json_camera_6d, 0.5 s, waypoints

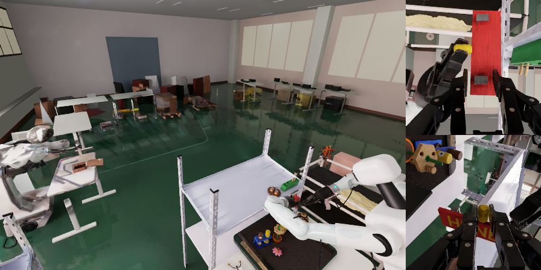R 726 518 1445, -88 47 3, -37 -66 -65, 14. L 687 483 1434, 71 19 68, -63 -28 73, 31. Camera 1421, 0 -91 -42
{"right": {"position": [0.726, 0.518, 1.445], "rotation": [0.286, 0.585, -0.759, -0.369, -0.664, -0.651], "gripper": 0.014}, "left": {"position": [0.687, 0.483, 1.434], "rotation": [-0.328, 0.941, 0.081, -0.628, -0.282, 0.725], "gripper": 0.031}}

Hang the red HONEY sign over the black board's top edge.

{"right": {"position": [0.726, 0.518, 1.445], "rotation": [0.287, 0.585, -0.759, -0.369, -0.663, -0.651], "gripper": 0.000}, "left": {"position": [0.657, 0.474, 1.405], "rotation": [-0.328, 0.941, 0.084, -0.629, -0.284, 0.724], "gripper": 0.031}}
